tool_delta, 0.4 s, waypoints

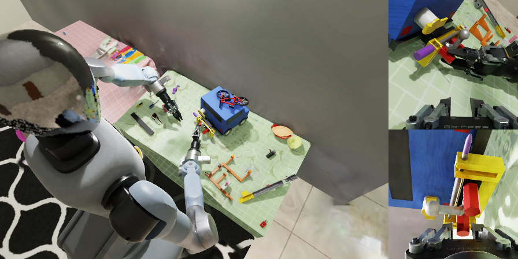R 27 1077 725, 13 10 99, 10 99 -12, 26. L -77 1057 759, 58 53 -62, -33 -55 -77, 27. Camera 1122, 0 84 55, 100 0 0

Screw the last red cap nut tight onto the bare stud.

R501499465500500500499 L530520501510518477499
